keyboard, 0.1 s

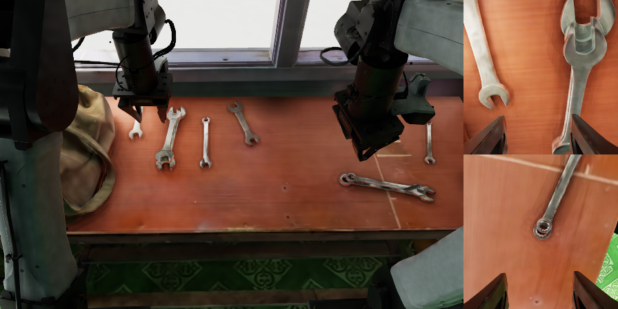R 227 437 358, 16 99 4, 23 1 -97, 48. L -159 496 474, 0 100 0, 100 0 -2, 47. Camera 554, 1 80 60, 100 -2 0

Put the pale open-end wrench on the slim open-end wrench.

R> a12 f2 w4 q3 L> a8 f6 w4
